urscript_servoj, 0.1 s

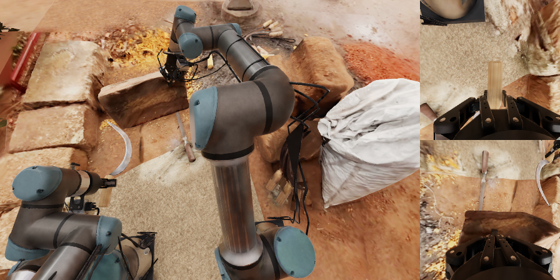R joints 100 -44 57 -99 -70 -9, 723 95 193, -12 33 -94, -29 89 35, 1. L joints 79 -121 158 -139 -89 -7, 271 342 134, 22 -1 -98, 6 100 0, 38. Camera 77 -4 831, 45 -9 -89, -10 -99 5
servoj([1.7368, -0.7718, 0.9959, -1.7310, -1.2186, -0.1621]) # right
rq_move(253) # right
servoj([1.3869, -2.1139, 2.7530, -2.4260, -1.5450, -0.1182]) # left
rq_move(145) # left

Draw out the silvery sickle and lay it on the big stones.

rq_move(254) # right
servoj([1.4580, -2.1506, 2.7416, -2.4148, -1.5598, -0.0144]) # left
rq_move(254) # left
